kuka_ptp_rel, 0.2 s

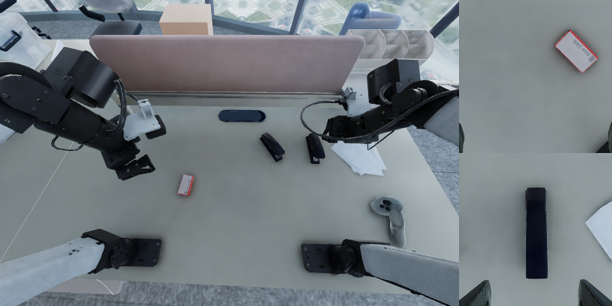R joints -1 85 68 -53 0 0, 331 -315 146, 34 -1 -94, -2 -100 0, 59. L joints -16 76 76 -79 4 38, 234 230 202, 16 -12 -98, -81 -59 -6, 98. Camera 61 -2 554, 45 2 -89, 3 -100 -1

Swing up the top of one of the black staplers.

R: PTP_REL {A1 -0.01, A2 0.15, A3 0.03, A4 -0.08, A5 0.05, A6 0.06}
R: GRIP(58.4)
L: PTP_REL {A1 -4.13, A2 2.27, A3 -1.47, A4 1.06, A5 -0.30, A6 3.86}
